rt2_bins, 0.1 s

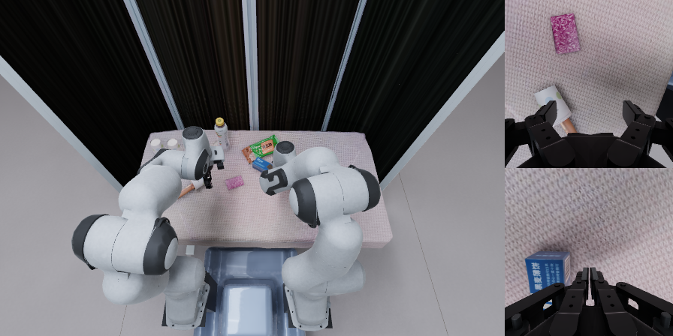R 457 -158 69, 4 -2 -100, -84 54 -4, 4. L 420 167 199, 1 -1 -100, -98 -21 -1, 77. Camera -160 -48 1256, 51 2 -86, 1 -100 -2

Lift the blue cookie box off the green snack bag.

0 137 132 130 128 129 128 121 128 128 128 128 128 128 24
